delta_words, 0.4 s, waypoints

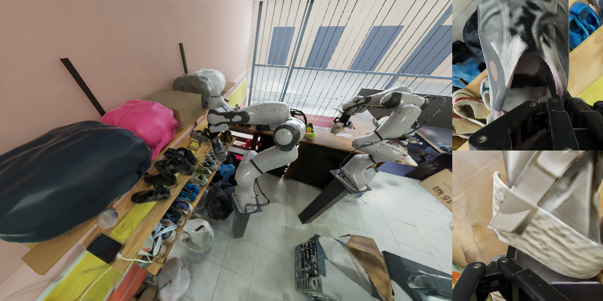R 1276 813 1246, -2 100 -2, 60 -1 -80, 82. L -118 630 787, -17 99 -1, -88 -16 -45, 6. Camera 968, 0 69 73, 100 0 0

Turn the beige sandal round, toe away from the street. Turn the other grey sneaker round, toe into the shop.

R right 4 down 76 away 3 tipaway 1 ccw 23 tipright 1 close 40 L left 52 down 21 near 30 tipaway 17 ccw 40 tipleft 18 close 6
